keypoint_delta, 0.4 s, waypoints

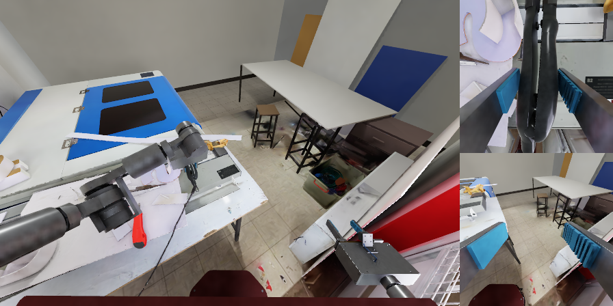R 384 543 206, -1 38 93, 100 1 0, 74. L -180 556 468, -16 94 30, 89 1 46, 47. Base. Camera 648, 0 70 71, 100 -1 0

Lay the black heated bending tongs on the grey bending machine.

R500500500500500500500500500 L521565493468499482548500528 B500500500
